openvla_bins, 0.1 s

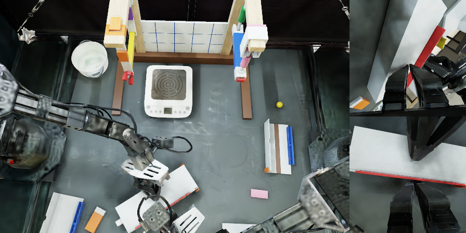R -22 264 744, -31 -20 93, 74 -66 11, 0. L -54 220 741, 34 82 46, 72 9 -69, 0. Camera 836, 0 -36 -93

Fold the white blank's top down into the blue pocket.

128 128 128 128 128 128 0 128 128 130 128 128 128 0
